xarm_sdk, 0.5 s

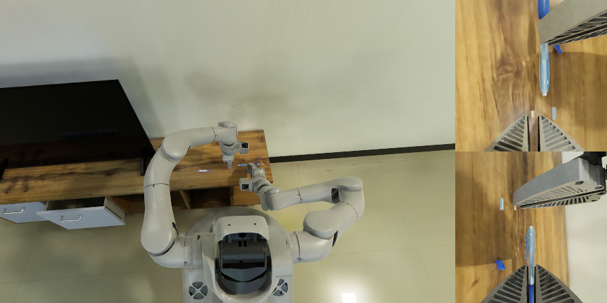R 500 -88 49, 81 17 -56, 57 -1 82, 7. L 522 17 22, 0 0 -100, -100 1 0, 11. Camera -138 27 1264, 52 0 -86, -4 -100 -2
right.set_servo_cartesian([499.5, -87.5, 48.6, 124.3, -6.1, 97.7])
right.set_gripper_position(51)
left.set_servo_cartesian([522.0, 17.2, 22.4, -179.7, -0.1, -90.7])
left.set_gripper_position(78)

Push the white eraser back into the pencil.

right.set_servo_cartesian([499.2, -87.4, 48.5, 124.3, -6.1, 97.8])
right.set_gripper_position(10)
left.set_servo_cartesian([520.8, 16.8, 17.5, -180.0, 0.0, -90.5])
left.set_gripper_position(75)
